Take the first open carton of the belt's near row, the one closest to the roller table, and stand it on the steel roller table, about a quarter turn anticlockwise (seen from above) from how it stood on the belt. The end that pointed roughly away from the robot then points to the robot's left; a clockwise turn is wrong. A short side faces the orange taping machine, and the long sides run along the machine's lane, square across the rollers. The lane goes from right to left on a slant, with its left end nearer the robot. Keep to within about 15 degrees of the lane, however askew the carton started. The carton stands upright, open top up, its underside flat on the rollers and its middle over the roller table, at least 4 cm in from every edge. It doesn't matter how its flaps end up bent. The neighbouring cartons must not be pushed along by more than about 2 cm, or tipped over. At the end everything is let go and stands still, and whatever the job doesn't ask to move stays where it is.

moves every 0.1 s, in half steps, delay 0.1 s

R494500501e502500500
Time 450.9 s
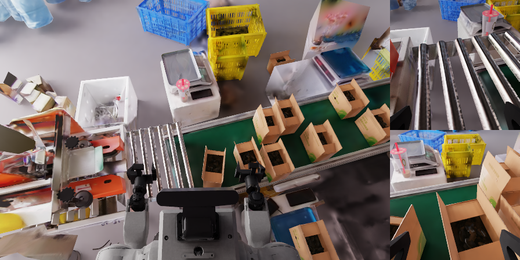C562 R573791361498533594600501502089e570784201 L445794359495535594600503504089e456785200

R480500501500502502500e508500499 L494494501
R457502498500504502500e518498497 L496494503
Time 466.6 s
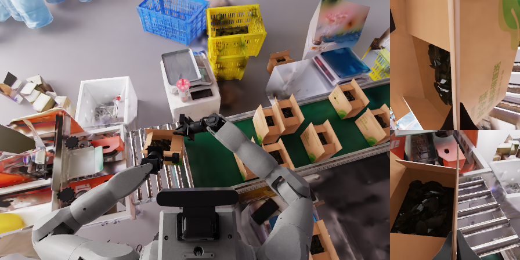C562 R478772392410543491493506600004e602757318 L463772366495578563500563422003e381756269

R434498518500476500497 L461538484510456498498e627642392
R455506507498486502497 L470548478506462497497e622624398
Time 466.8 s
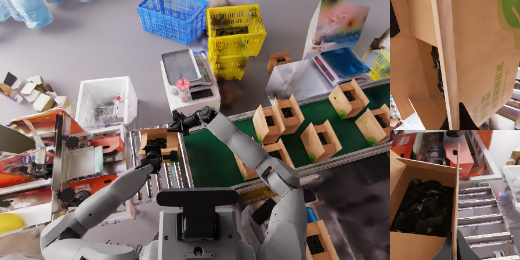C562 R471771394412544484484504599003e594754324 L460772367489575566506566425004e387763265

R474514500496490503497 L482552476501472496497e611606406
R486520498496496501497 L491554479499482496497e599586418
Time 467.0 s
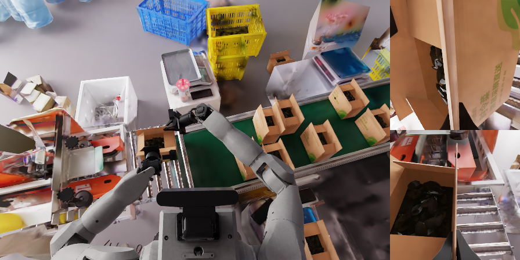C562 R468773394412543480480504598003e591753325 L458775366485574565512567427003e395771258

R494518499 L498544484500490498498e583564433
R500512502 L504534489e565544452
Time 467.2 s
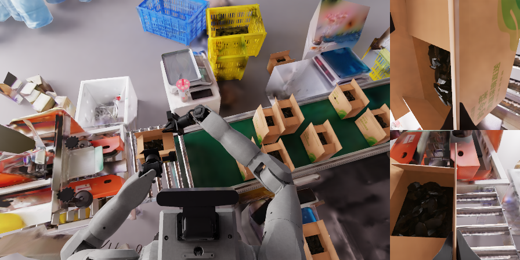C562 R467775393413544479479504598003e589754325 L457779364483575564516567427003e403777252

R502510502 L507520495
R502510502 L508510497
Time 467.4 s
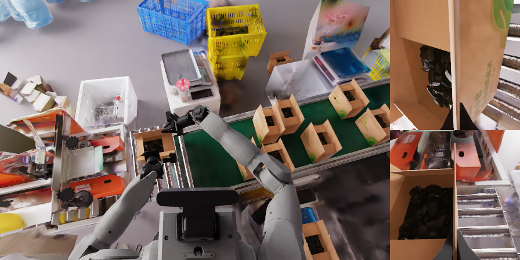C562 R467775393412544479479504598003e589754325 L457781364482574565516567428003e406780249

R502506500 L508506497e540522484
R502506500 L508506497e538520484
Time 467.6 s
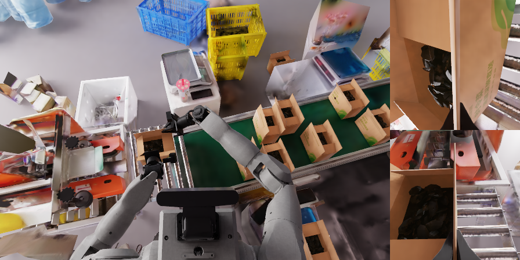C562 R466776393412543480479503598003e589754325 L457780365482574565515567427003e409781248

R502504498 L508502499
R502504498 L508504497
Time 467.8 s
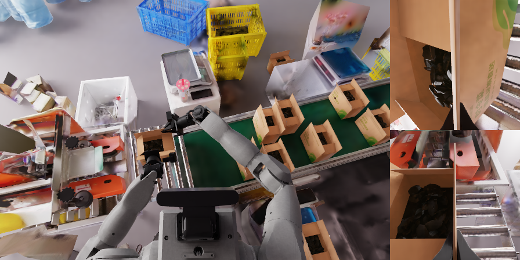C562 R467776393412543479479504598003e589754325 L458781365482574565515567428003e411783247

R502504500 L506504497
R502506500 L506504497
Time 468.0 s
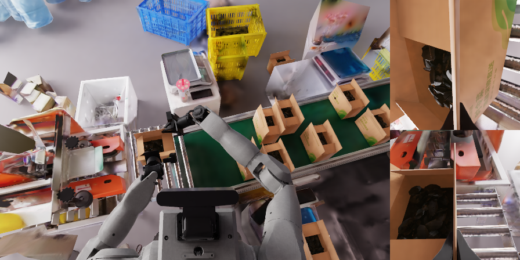C562 R467776393412543479479504598003e589754325 L458781365482574565515568428003e411783247

R502504500 L506504497
L504502497
hold
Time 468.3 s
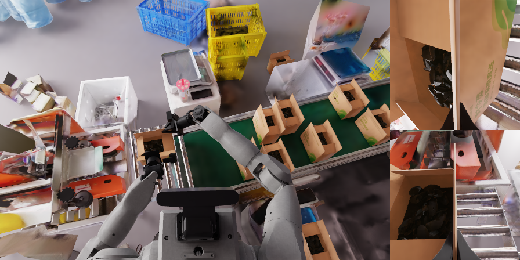C562 R467776393412543479479505598003e589754325 L458781365482574565515568428003e411783247

hold
hold
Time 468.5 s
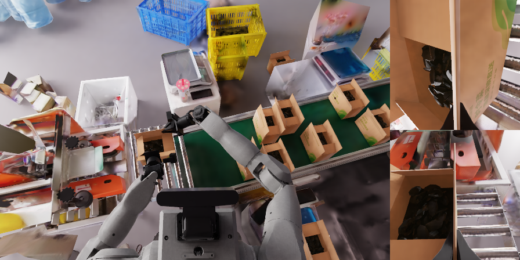C562 R467776393412543479479505598003e589754325 L458781365482574565515568428003e411783247

R500500500500500500534 L500500500500500500534
R500500498500498500534 L500500500500500500534
R500502500500498500525 L500500500500500500525
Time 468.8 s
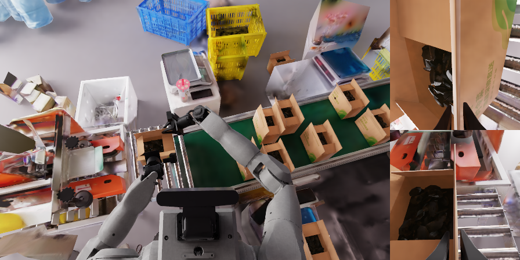C562 R467776393412542479479505598030e589754325 L458781365482574565515568428031e411783247

R500500502500500500505 L500500500500500500506
hold
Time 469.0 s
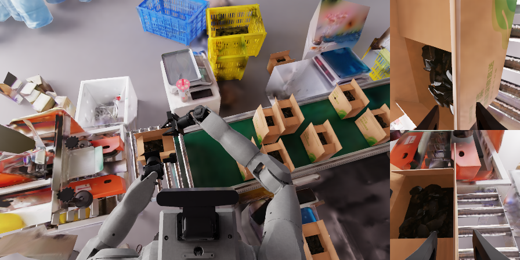C562 R467776394412543479479506598035e589754325 L458781365482574565515568428036e411783247

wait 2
R515490504 L504488489
R531478507 L507476479
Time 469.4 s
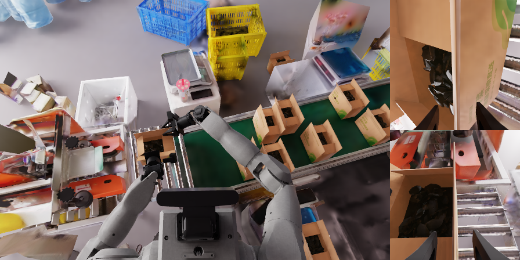C562 R467776393412543479479506598035e589754325 L458780364482574565515568428036e411783247

R553460514 L509462466e545520479
R570446524 L512456458e564528470
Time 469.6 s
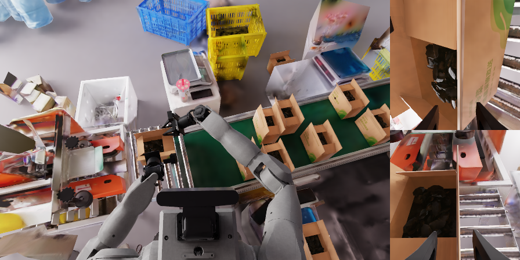C562 R470773393412542477477506597035e592753325 L458776362482573566514569429036e414784246

R575440527 L517454453e570530471
R568440522 L527462451
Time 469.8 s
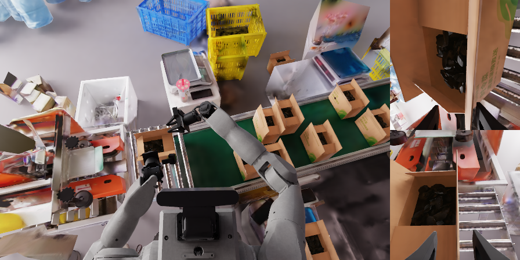C562 R478767396412542478479506598035e596750326 L460770357482573566515569429036e419786243

R542460510 L514474472
R521480505 L500484488e558518483
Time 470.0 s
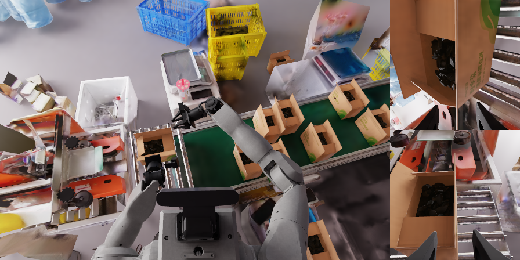C562 R483761398412542479479505598035e600748326 L462768353483573566516568429036e422787242

R512492502 L499492494e576524478
R510490500 L505496493e578522478
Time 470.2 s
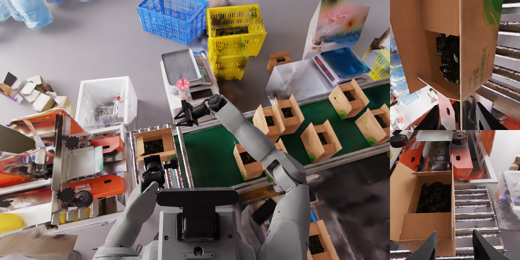C562 R485761399412543479479505598035e601747326 L460765354481572567515569430036e427789240

R508490499 L514504488
R504496497 L505500495
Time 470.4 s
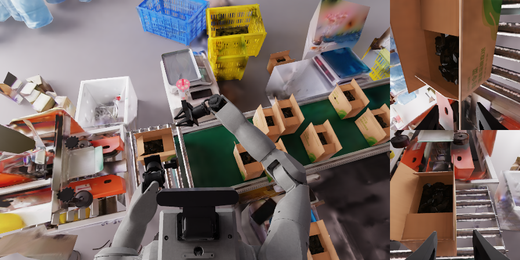C562 R484760398412542479479505598035e601747326 L462767352483574566516568428036e433790239

R504496501 Le512502498
R504498501 Le512502498
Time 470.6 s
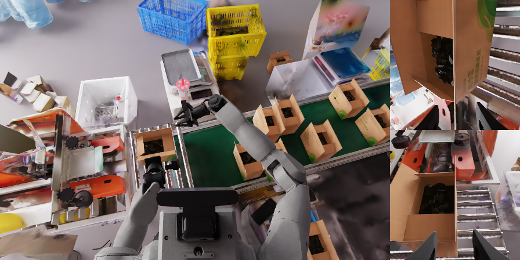C562 R484760398412542478479505598035e601747326 L462767352483574565516568428036e433791238

R504498501
R504498501
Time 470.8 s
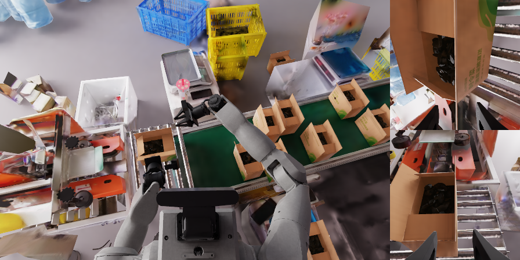C562 R484760398412542478479505598035e601747326 L462767352483574565516568428036e434791238

R504498501
hold
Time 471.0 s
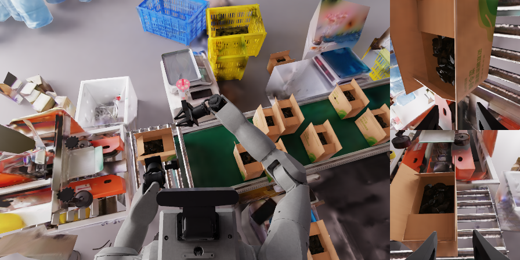C562 R485760398412542478479505598035e601747326 L462767352483574565516568428036e434791238

hold
hold
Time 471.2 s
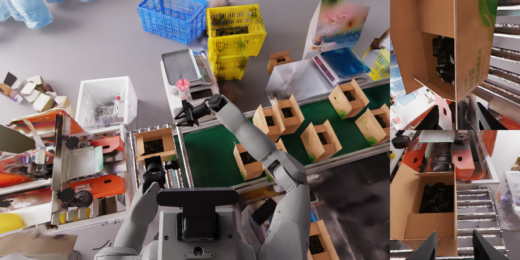C562 R485760398412542479479505598035e602747326 L462767352483574566515568428036e434791238

hold
hold
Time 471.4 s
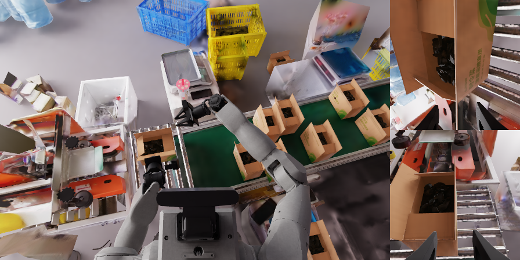C562 R485760398412542479479506598035e602747326 L462767352483574566515568428036e434791238

hold
hold
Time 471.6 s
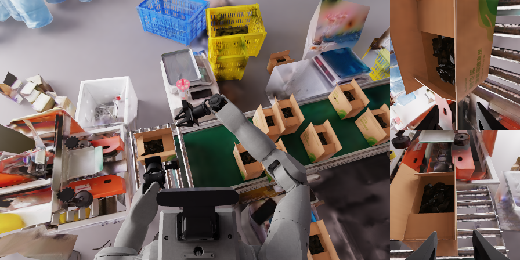C562 R485760398412542478479506598035e602747326 L462767352483574566515568428036e434791238

hold
hold
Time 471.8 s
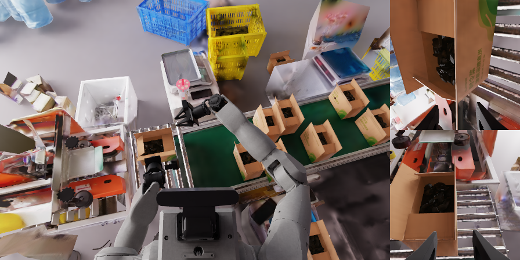C562 R485760398412542478479506598035e602747326 L462767352483574566515568428036e434791238

hold
hold
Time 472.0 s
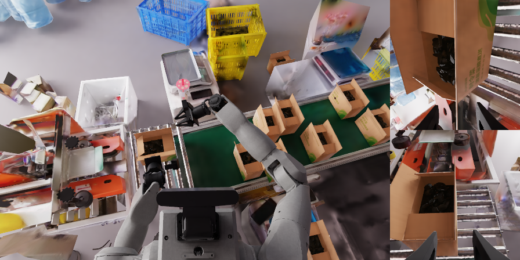C562 R485760398412542478479506598035e602747326 L462767352483574566515568428036e434791238

hold
hold
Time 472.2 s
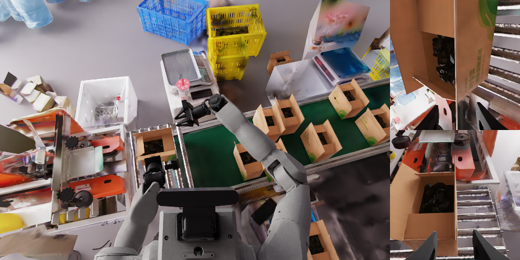C562 R485760398412542478479506598035e602747326 L462767352483574566515568428036e434791238

done
